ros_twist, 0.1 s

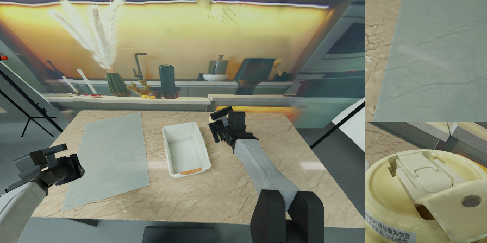R 522 -240 155, 81 8 -58, 29 -92 28, 72. L 321 430 114, 66 24 -71, 36 -93 2, 44. Camera 79 -45 700, 70 2 -72, 1 -100 -1

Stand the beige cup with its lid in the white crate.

right_twist: {linear: {x: -0.012, y: 0.074, z: 0.034}, angular: {x: 0.54, y: -0.13, z: -0.09}}
right_gripper: {position: 0.066}
left_twist: {linear: {x: -0.068, y: 0.209, z: -0.107}, angular: {x: -0.08, y: 0.02, z: 0.01}}
left_gripper: {position: 0.044}
